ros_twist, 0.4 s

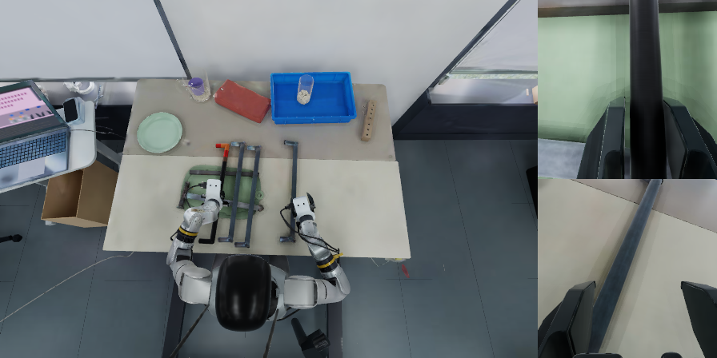R 311 -159 71, 86 16 -48, 29 -94 21, 54. L 330 153 33, 65 -2 -76, -4 -100 0, 19. Camera 74 -50 1030, 30 1 -95, 5 -100 0

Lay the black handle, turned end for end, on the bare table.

right_twist: {linear: {x: -0.018, y: -0.013, z: 0.101}, angular: {x: -0.56, y: -0.81, z: 0.64}}
right_gripper: {position: 0.055}
left_twist: {linear: {x: 0.008, y: 0.018, z: 0.114}, angular: {x: -0.12, y: -0.10, z: -0.27}}
left_gripper: {position: 0.000}
